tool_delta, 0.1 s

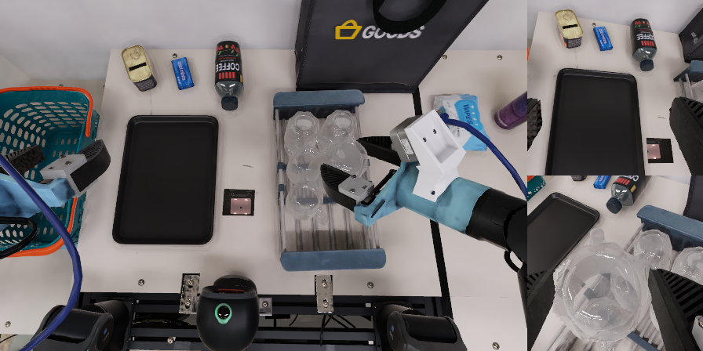R 122 448 154, -59 60 54, 77 22 60, 68. L -262 379 139, 19 65 74, 97 -24 -4, 93. Camera 832, -1 96 28, 100 1 0

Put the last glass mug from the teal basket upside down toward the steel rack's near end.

R444517489487489481459 L528472478517513517501
